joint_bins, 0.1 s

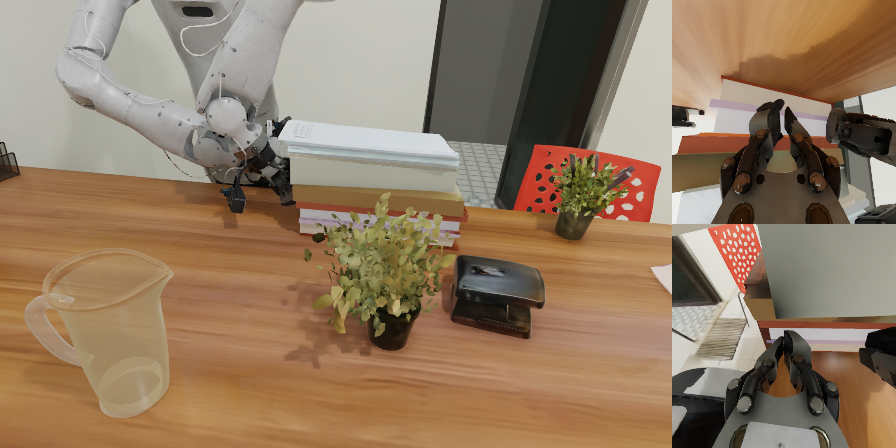R joints -39 -84 -25 -82 -46 5 -9, 135 261 52, -7 96 -27, 100 7 0, 0. L joints -18 -82 61 -101 -23 15 -60, 243 252 51, -24 51 -82, -86 -50 -6, 0. Camera 1110 466 498, -86 -12 -50, -16 99 4

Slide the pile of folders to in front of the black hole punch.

128 127 128 129 128 128 128 0 128 129 129 128 129 127 129 0
